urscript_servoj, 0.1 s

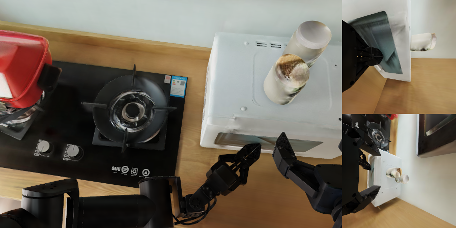R joints 7 -50 -25 -155 -124 60 -73, 371 -221 385, 79 14 -60, 16 -99 -1, 103. L joints -25 11 -81 -75 27 -13 34, 412 -194 110, 79 -59 -18, -60 -80 -1, 0. Camera 158 -10 890, 36 8 -93, 23 -97 0
servoj([0.1163, -0.8676, -0.4383, -2.6995, -2.1636, 1.0461, -1.2655]) # right
rq_move(0) # right
servoj([-0.4301, 0.1934, -1.4076, -1.3058, 0.4750, -0.2273, 0.5896]) # left
rq_move(255) # left

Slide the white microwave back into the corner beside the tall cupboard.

servoj([-0.4747, 0.2035, -1.3902, -1.2838, 0.5123, -0.2454, 0.5896]) # left
